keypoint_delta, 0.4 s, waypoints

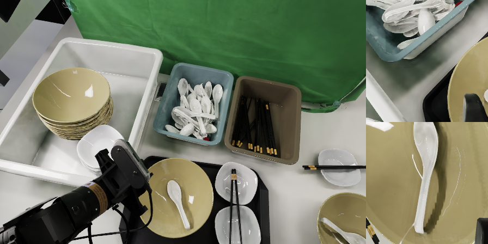R 382 628 -77, 33 83 46, -49 56 -66, 23. L -92 501 152, 43 71 56, 58 26 -77, 31. Camera 774, -1 88 48, 100 1 0

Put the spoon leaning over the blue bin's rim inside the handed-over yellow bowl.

done
